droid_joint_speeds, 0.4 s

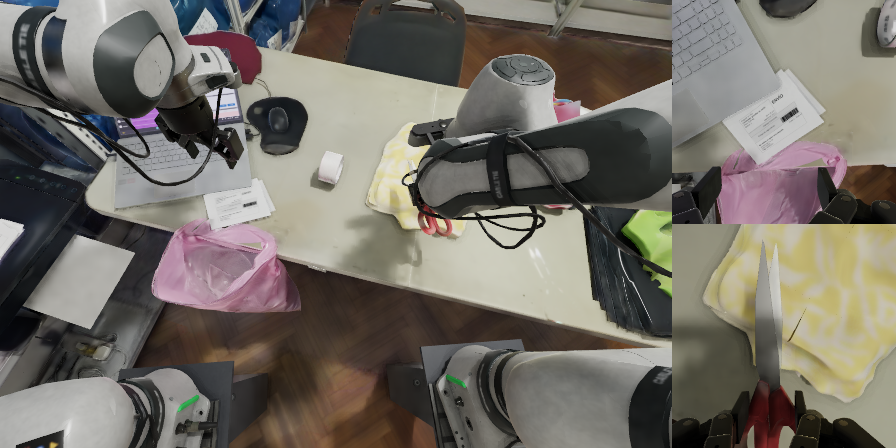R joints -2 -12 13 -161 3 151 -1, 370 -256 135, 2 -2 -100, 15 -99 2, 42. L joints 13 -7 -27 -140 -4 133 9, 451 202 216, 0 0 -100, -36 -93 0, 81. Camera 71 -3 717, 41 -6 -91, -7 -100 3

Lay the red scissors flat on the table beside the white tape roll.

[0.06, 0.23, 0.21, 0.27, -0.10, -0.05, 0.73, 0.98, 0.00, 0.00, 0.00, 0.00, 0.00, 0.00, 0.00, 0.11]
